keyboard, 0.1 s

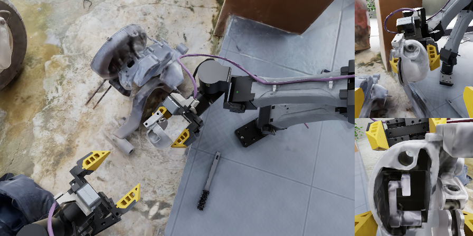R -31 568 99, -72 10 -68, -67 15 73, 65. L -127 517 6, 71 1 70, 70 -1 -71, 93. Camera 976, 0 97 24, 100 0 0

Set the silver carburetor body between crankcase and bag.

R> f1 x40
